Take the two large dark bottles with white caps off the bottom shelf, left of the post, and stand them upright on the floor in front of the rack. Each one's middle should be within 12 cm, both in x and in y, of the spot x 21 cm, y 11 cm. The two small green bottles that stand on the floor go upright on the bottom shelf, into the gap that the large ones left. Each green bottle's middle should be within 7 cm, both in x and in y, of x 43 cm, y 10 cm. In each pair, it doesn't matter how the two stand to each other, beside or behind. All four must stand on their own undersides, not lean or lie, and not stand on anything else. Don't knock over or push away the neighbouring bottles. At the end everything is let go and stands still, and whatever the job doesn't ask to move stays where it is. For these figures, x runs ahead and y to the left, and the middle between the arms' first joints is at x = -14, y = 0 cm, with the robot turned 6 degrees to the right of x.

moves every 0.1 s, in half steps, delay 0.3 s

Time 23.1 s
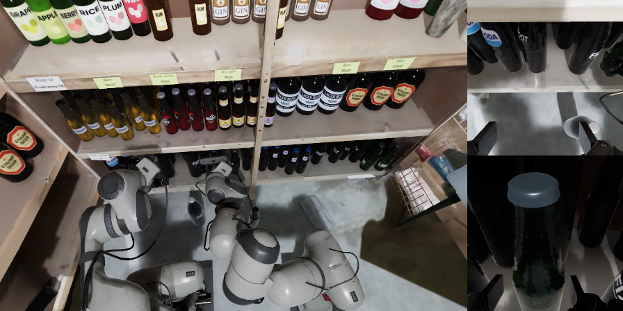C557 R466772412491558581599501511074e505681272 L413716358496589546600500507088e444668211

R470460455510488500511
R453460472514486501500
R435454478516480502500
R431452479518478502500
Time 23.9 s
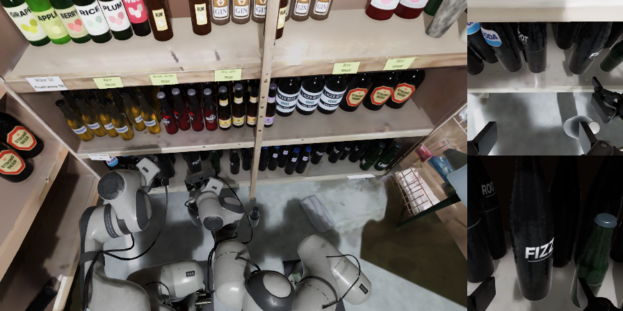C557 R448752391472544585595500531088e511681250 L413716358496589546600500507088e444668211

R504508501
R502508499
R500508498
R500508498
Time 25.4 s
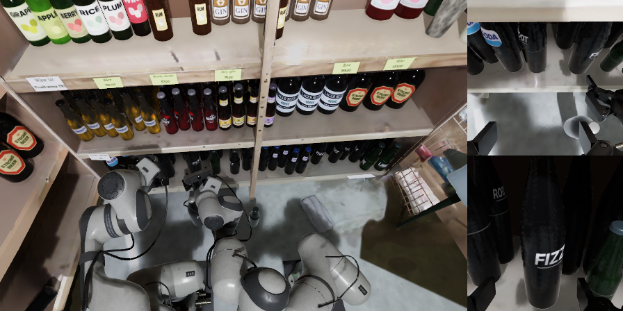C557 R447756397470543585594500533088e507685257 L413716358496589546600500507088e444668211

R470510563
R480506547
R487504526
R491504518
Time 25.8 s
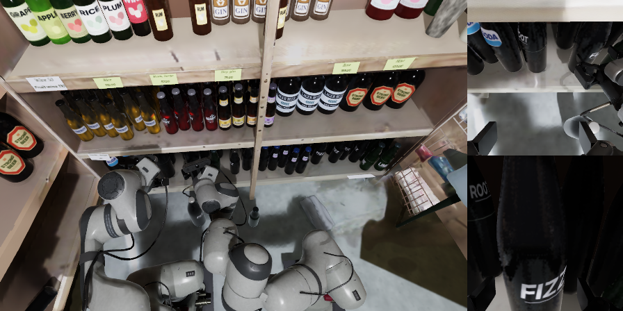C557 R441761414469543585594501534088e500690271 L413716358496589546600500507088e444668211

R496502509500500498460
R499502504500500498460
R500502500502500499460
R502502500500502500460
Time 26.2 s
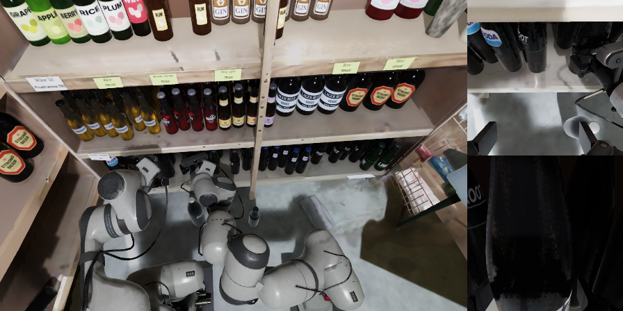C557 R439762418469543585594500534084e499691276 L413716358496589546600500507088e444668211

R502502500500502500460
R502502500500502500460
hold
hold
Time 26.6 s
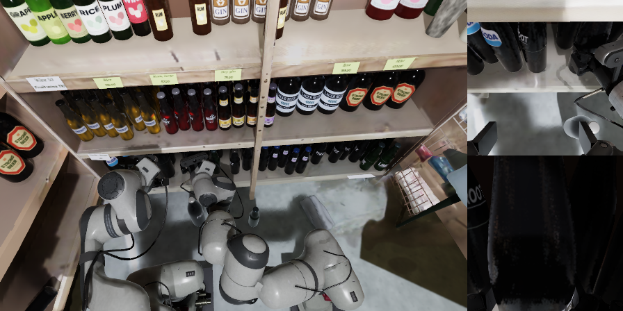C557 R439762418470543585594500534076e499691276 L413716358496589546600500507088e444668211

hold
hold
R502496499
R503488497
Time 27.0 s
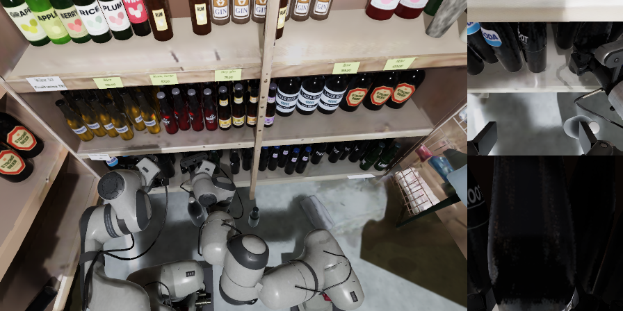C557 R439762418470543585594500533076e499691275 L413716358496589546600500507088e444668211

R507480487
R508472477
R502472482
R495472495
R492472508
R492472508
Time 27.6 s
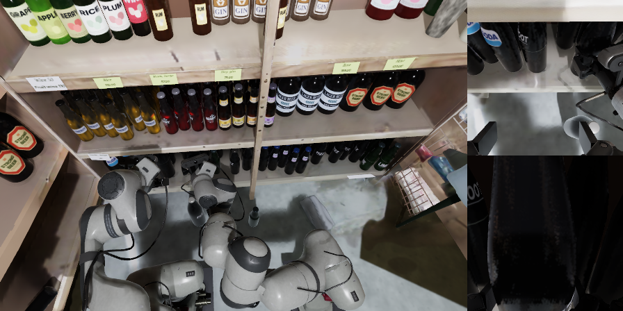C557 R441762414472544585595499532076e500690274 L413716358496589546600500507088e444668211

R491478504
R497488497
R500496498
R502496500
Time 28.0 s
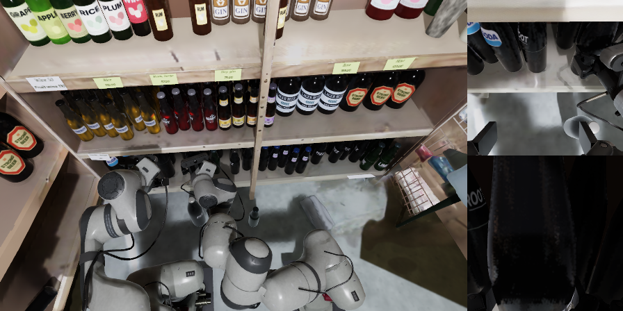C557 R440759415470543585594500533076e500689273 L413716358496589546600500507088e444668211

R498496501
R498496500
hold
hold
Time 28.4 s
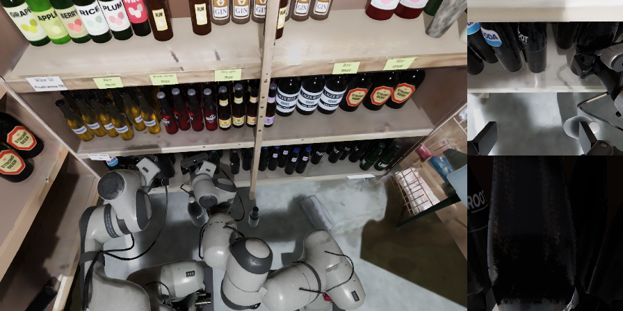C557 R440758415470543585594500533076e501688273 L413716358496589546600500507088e444668211

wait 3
R509498482
R519498466
R534498436500502500490
R542498422
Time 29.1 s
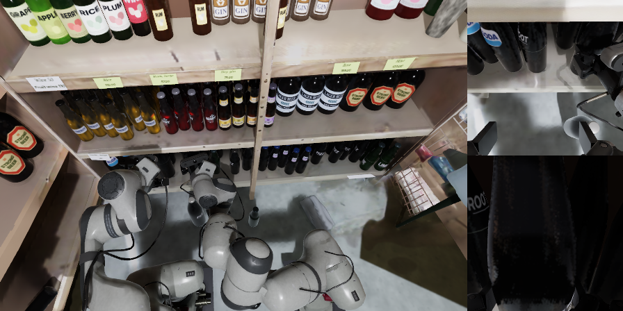C557 R441758414470543585594500533076e501688270 L413716358496589546600500507088e444668211

R546496417500504498490
R547496419500504500490
R552496416502506500490
R558500407502506500490
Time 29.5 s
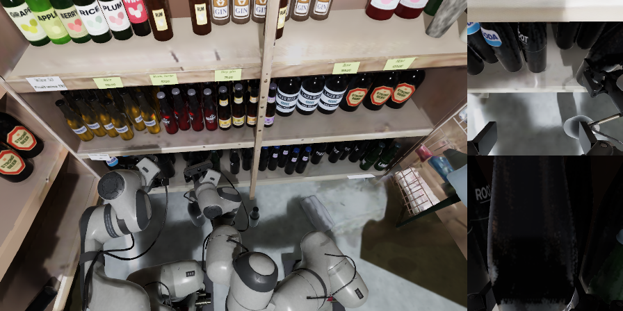C557 R449758397472543586595500532076e507686256 L413716358496589546600500507088e444668211

R558508407502508499490
R555512413502508499490
R543520443502508500490
R535526466504506501490
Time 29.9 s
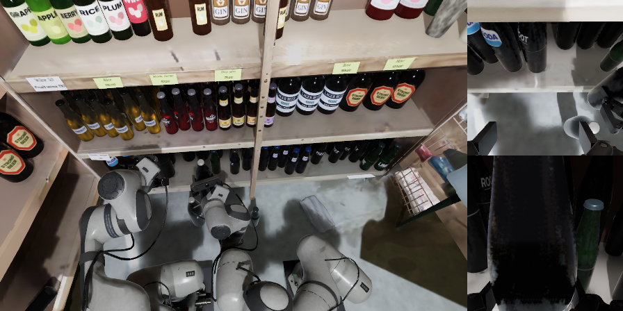C557 R459759381475544586596500528076e514686240 L413716358496589546600500507088e444668211

R531552483504508499490
R531572485504510499490
R527600482502510499490
R523612481502510499490
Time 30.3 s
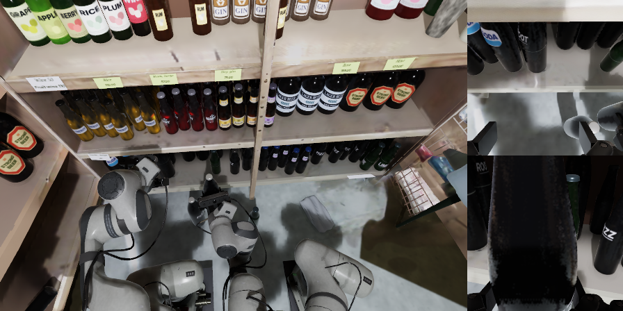C557 R467768370480544588597500523076e521695227 L413716358496589546600500507088e444668211

R515606489504510501490
R513594497504508499490
R510564502504504499490
R513546507
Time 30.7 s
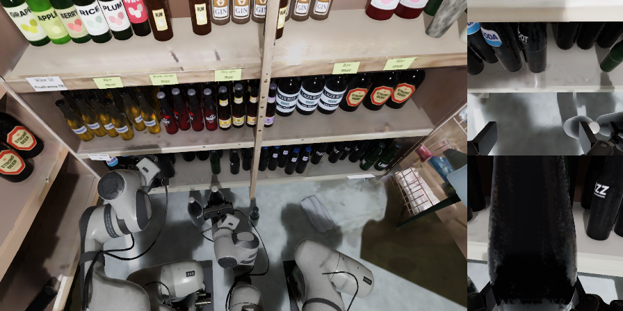C557 R470791365485544589599500517076e519709222 L413716358496589546600500507088e444668211

R514528512
R512524511
R512516509
R512510509
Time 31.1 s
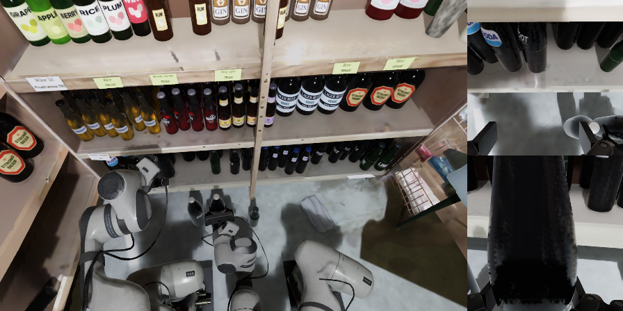C557 R470800364486543589599500516076e519719221 L413716358496589546600500507088e444668211

R514504510
R515506508
R515506508
R515506508
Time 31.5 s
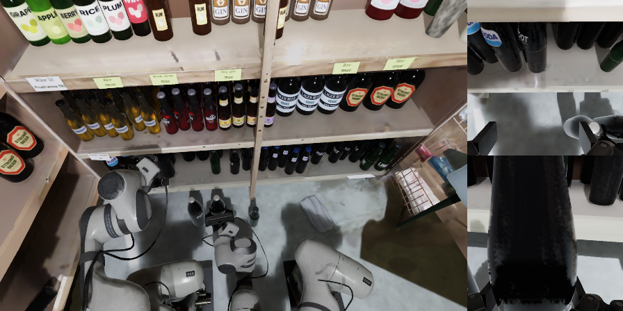C557 R470802364485543589599501516076e518722221 L413716358496589546600500507088e444668211

R515506508
R515506508
R513506505
R510506502
R506506500
R504506499
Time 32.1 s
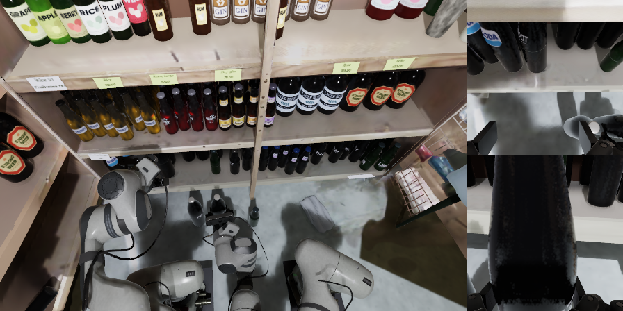C557 R471802366486542590599500516076e518723221 L413716358496589546600500507088e444668211

R504506499
R504506499
R502504499498502500514
R500502500498502500512
R498500500498502500512
R494498499500500500506
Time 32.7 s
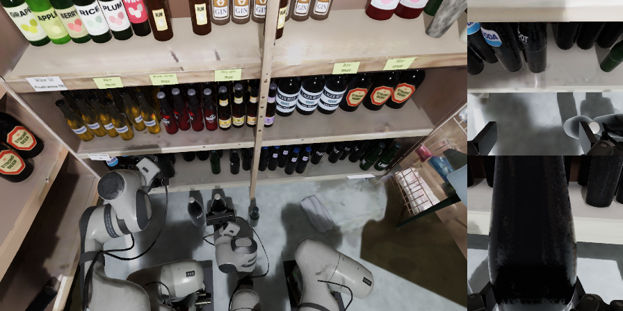C557 R471802366486542590599500515076e518724221 L413716358496589546600500507088e444668211

R497496479
R499496461
R508490434498500501500
R516488419498502501500
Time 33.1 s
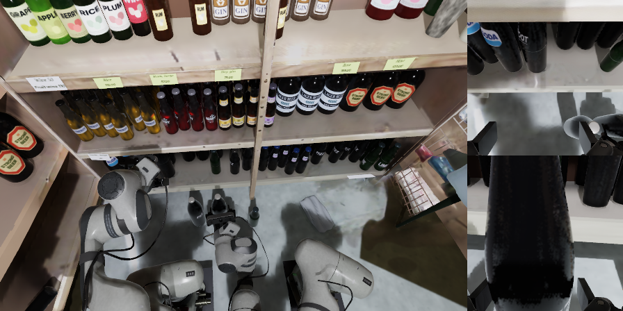C557 R472802364487542590599499514088e522722218 L413716358496589546600500507088e444668211

R526486412496508501500
R533484409494512499500
R540488432492516498500
R543490459490518500500
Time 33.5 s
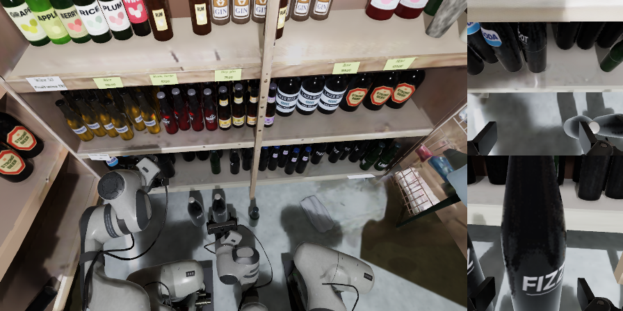C557 R475800351489543590599500512088e533719211 L413716358496589546600500507088e444668211

R553494486487526501500
R563498489483532502500
R579494483481540501500
R587490481483544504500
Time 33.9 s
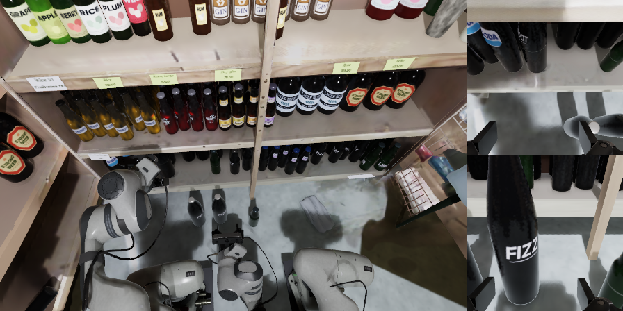C557 R488798341505550587600500494088e547709206 L413716358496589546600500507088e444668211

R577490482487538503500
R560492484491530504500
R538496489493522502500
R523496491495514503500
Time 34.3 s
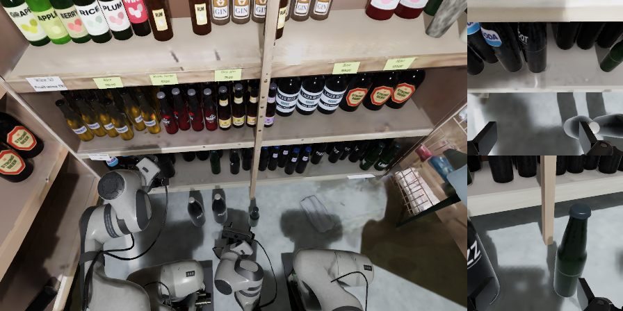C557 R505797338528559576594500465088e548700207 L413716358496589546600500507088e444668211

R506500493497506503500
hold
R495502497
R495502497
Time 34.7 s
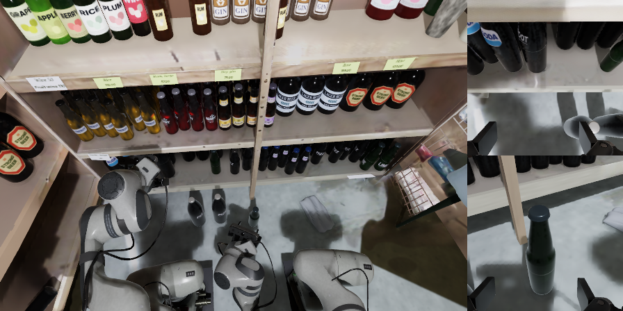C557 R510796338535561572590500457088e549697208 L413716358496589546600500507088e444668211

R495502497
R494502499
R496500499
hold
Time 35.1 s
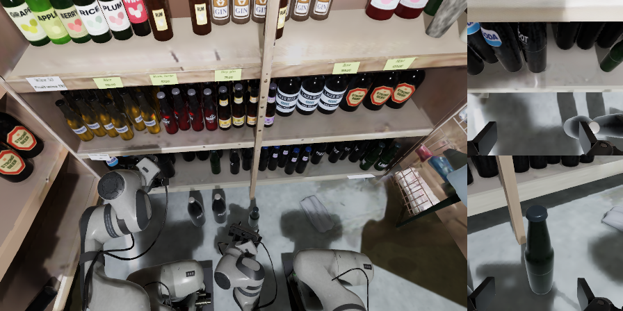C557 R510796337534561572590500457088e549697208 L413716358496589546600500507088e444668211

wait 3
R505514514
R510530527498502500500
R522556551
R525570564498504500500
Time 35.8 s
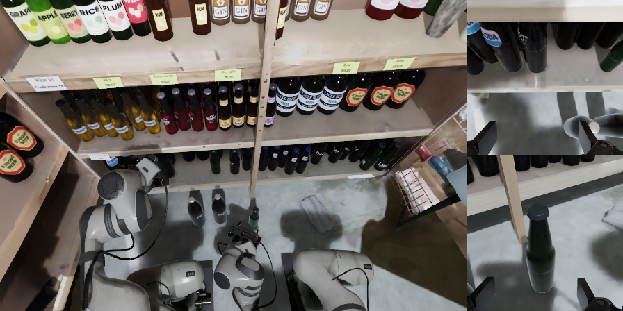C557 R510797337534561572590500457088e546697209 L413716358496589546600500507088e444668211

R529574567
R525566564
R519548546
R515532532
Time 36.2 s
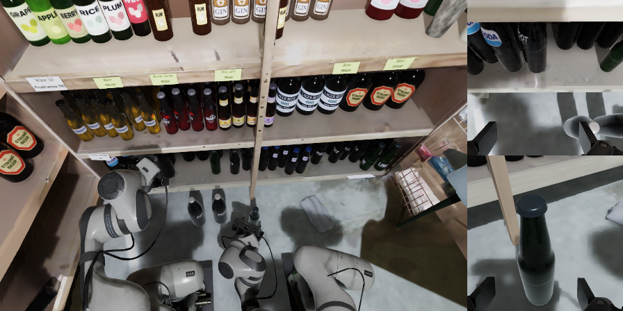C557 R516809349536562570589499454088e532701215 L413716358496589546600500507088e444668211

R508518516
R507514512
R504508507500498500460
R501504504500498500460
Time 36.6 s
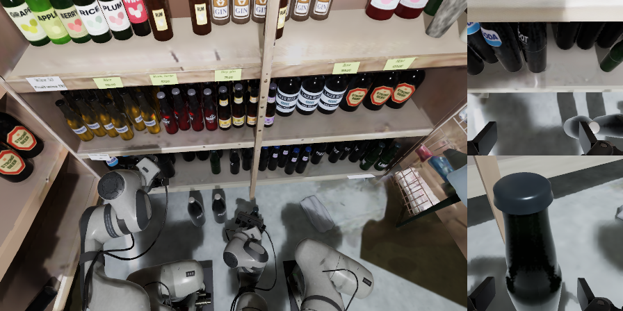C557 R519816356536562570589500455088e519706223 L413716358496589546600500507088e444668211

R500500500500500500460e503508495
R501500496500500500460
R500500498500500500460
R502500500502500499460
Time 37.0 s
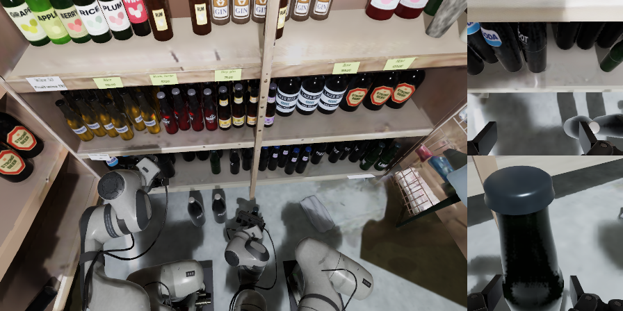C557 R519817357535562570589500455059e517707224 L413716358496589546600500507088e444668211

R501500502500500500460
R501500502500500500460
hold
hold
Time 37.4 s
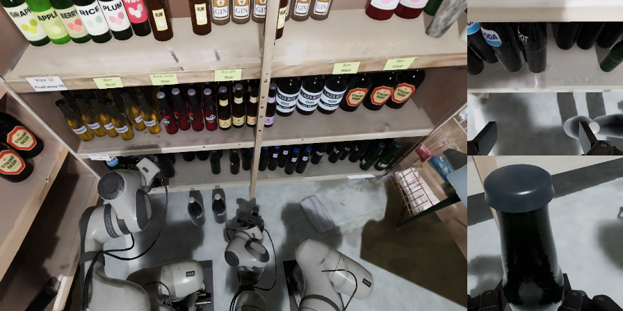C557 R519817357535562570589500455055e518707224 L413716358496589546600500507088e444668211

hold
hold
R499486498
R497474495
R496458491
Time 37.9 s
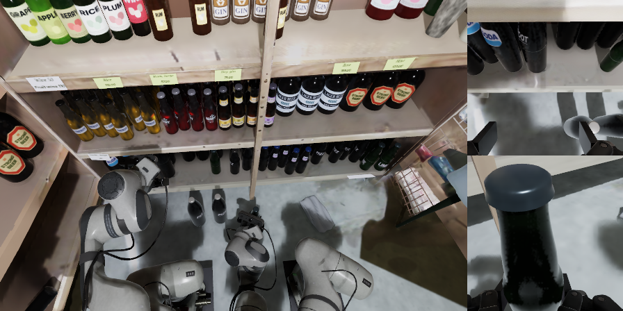C557 R519817357535562570589500455055e518707224 L413716358496589546600500507088e444668211

R497452487
R498468491
R500484498
R502496507
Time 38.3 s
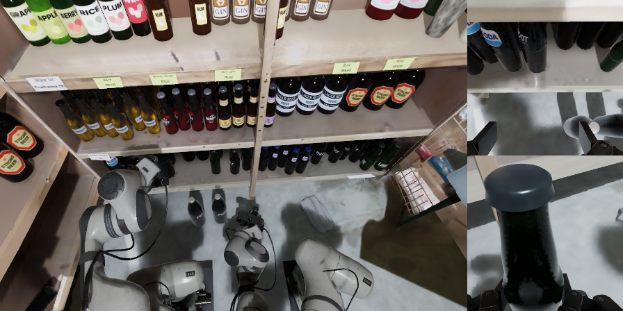C557 R518811356535563570590500455055e521704222 L413716358496589546600500507088e444668211

R500496506
R499496504
R500496502
R501496502
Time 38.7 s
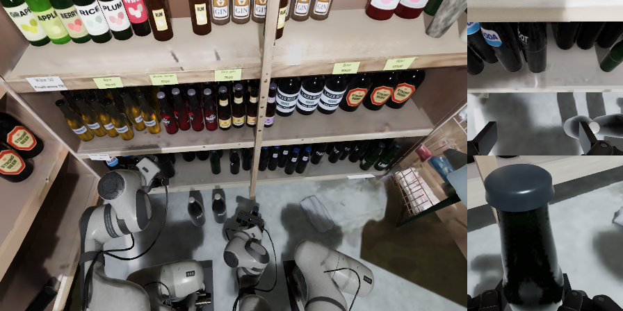C557 R518810355535563570589500455055e523703220 L413716358496589546600500507088e444668211

R500496502
hold
hold
hold
hold
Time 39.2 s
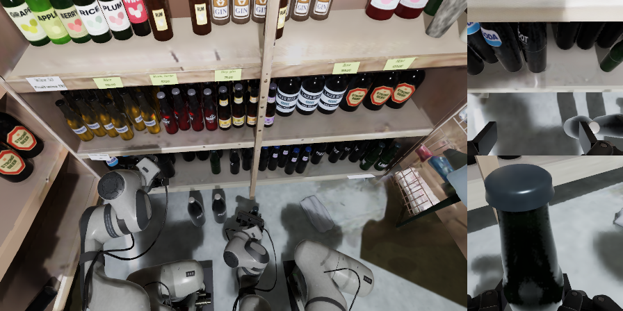C557 R518810355535562570590500455055e523703220 L413716358496589546600500507088e444668211

hold
R495484513500498500490
R490468524500496500490
R480440547500490500490
R476428556498486500490
R469412566498484501490
R466408572498482501490
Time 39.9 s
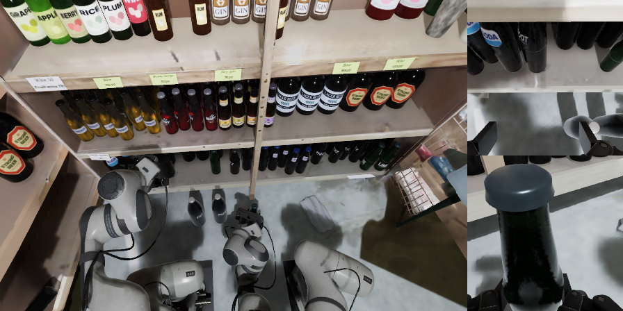C557 R515801362532561573592500460055e522699223 L413716358496589546600500507088e444668211

R455408573498478500490
R453410573498478500490
R444422566500476502490
R437430561500474502490
